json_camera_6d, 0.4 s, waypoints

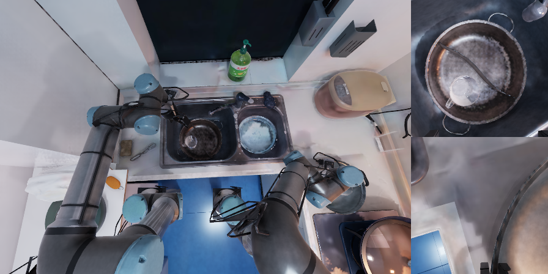R 571 230 874, 18 30 94, 96 17 -24, 10. L -128 -66 815, 23 36 91, 88 32 -35, 88. Camera 983, 0 -27 -96
{"right": {"position": [0.571, 0.230, 0.874], "rotation": [0.232, -0.937, 0.261, 0.957, 0.171, -0.235], "gripper": 0.010}, "left": {"position": [-0.128, -0.066, 0.815], "rotation": [0.419, -0.876, 0.241, 0.880, 0.325, -0.347], "gripper": 0.088}}

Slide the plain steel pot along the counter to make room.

{"right": {"position": [0.525, 0.256, 0.863], "rotation": [0.129, -0.955, 0.268, 0.976, 0.075, -0.202], "gripper": 0.000}, "left": {"position": [-0.127, -0.066, 0.815], "rotation": [0.418, -0.875, 0.242, 0.880, 0.325, -0.346], "gripper": 0.088}}
